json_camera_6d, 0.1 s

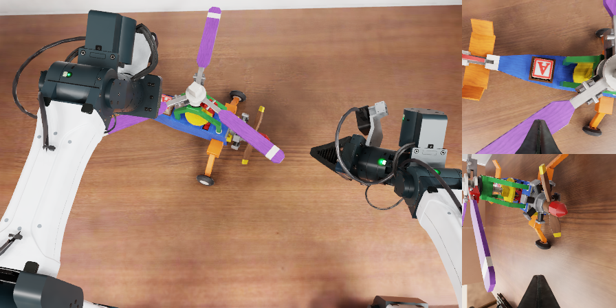R 158 -3 782, -77 -19 61, 55 29 79, 0. L -155 -103 751, 8 -11 99, 99 16 -6, 0. Camera 904, -1 -36 -93
{"right": {"position": [0.158, -0.003, 0.782], "rotation": [0.326, -0.939, 0.114, 0.548, 0.286, 0.786], "gripper": 0.000}, "left": {"position": [-0.155, -0.103, 0.751], "rotation": [0.149, -0.982, -0.119, 0.986, 0.157, -0.062], "gripper": 0.000}}

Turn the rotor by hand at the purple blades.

{"right": {"position": [0.158, -0.003, 0.782], "rotation": [0.326, -0.938, 0.116, 0.547, 0.287, 0.786], "gripper": 0.000}, "left": {"position": [-0.157, -0.097, 0.767], "rotation": [0.141, -0.987, -0.081, 0.987, 0.146, -0.063], "gripper": 0.000}}
